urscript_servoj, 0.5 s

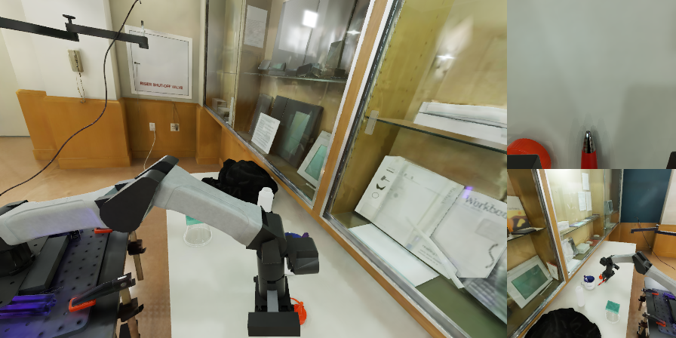R joints -25 161 138 -55 7 93, 526 -215 16, 12 -19 -97, -87 45 -19, 27. Camera 283 -463 527, 43 80 -41, 90 -42 13
servoj([-0.4302, 2.8128, 2.4006, -0.9679, 0.1158, 1.6205])
rq_move(161)

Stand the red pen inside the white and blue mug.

servoj([-0.4372, 2.8213, 2.4108, -0.9446, 0.1154, 1.6015])
rq_move(160)
